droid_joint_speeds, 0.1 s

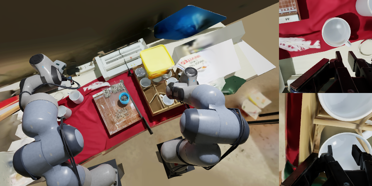R joints -13 -2 -13 -155 -5 152 54, 363 -426 74, -3 -2 -100, 97 26 -3, 42. L joints 8 15 -1 -108 0 124 3, 611 320 201, 0 0 -100, -6 100 0, 20. Camera 61 -20 1200, 33 -11 -94, -31 -95 0

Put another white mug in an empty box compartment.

[0.00, -0.02, 0.01, -0.01, 0.01, -0.01, 0.00, 0.78, 0.00, 0.00, 0.00, 0.00, 0.00, 0.00, 0.00, 0.77]
